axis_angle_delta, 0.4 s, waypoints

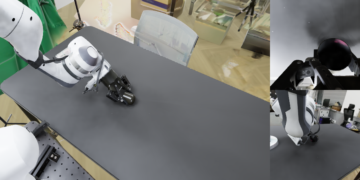R 514 58 25, 15 -69 -71, 98 21 0, 52. Camera 121 -305 748, 49 40 -78, 63 -77 0

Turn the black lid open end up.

position: 0.3 -0.1 2.8; rotation: 0.97 0.18 -0.14 6.2; gripper: 1.1
